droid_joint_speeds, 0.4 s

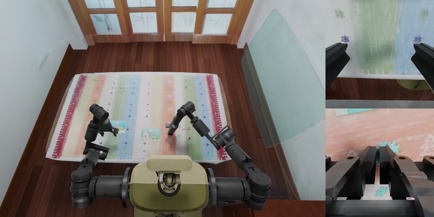R joints -36 102 50 -58 33 96 -36, 449 -9 42, 5 20 -98, 98 -20 0, 5. L joints -125 -78 111 -111 -35 140 -38, 392 428 113, -7 0 -100, 1 -100 -1, 78. Camera -114 6 1331, 52 3 -86, 2 -100 -2

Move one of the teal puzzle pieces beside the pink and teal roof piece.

[0.08, 0.09, -0.13, 0.17, 0.08, -0.10, 0.00, 0.94, 0.00, 0.00, 0.00, 0.00, 0.00, 0.00, 0.00, 0.00]
